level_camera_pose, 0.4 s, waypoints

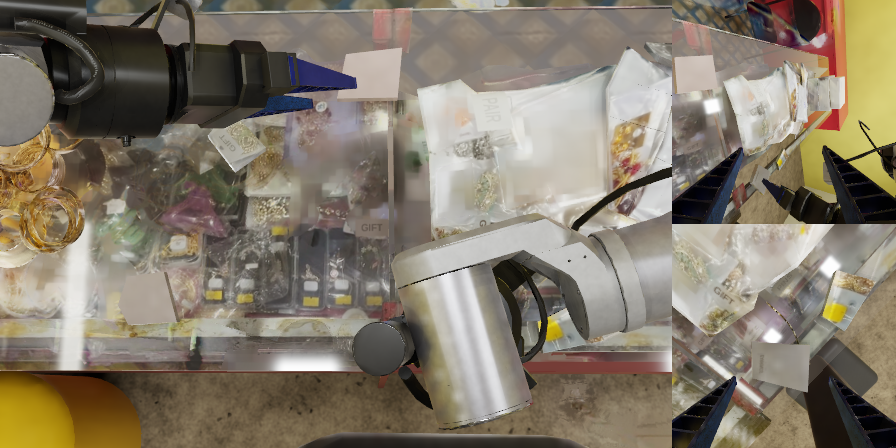R 102 838 99, 19 97 18, 66 1 -75, 93. L -37 697 292, 85 49 21, 52 -85 -12, 80. Camera 893, -4 97 24, 100 4 0
R526710275519597518566501425093 L491674323585549521552415488080

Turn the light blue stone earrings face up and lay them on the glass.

R525719276519597517565501424092 L491674323585549521552415488079
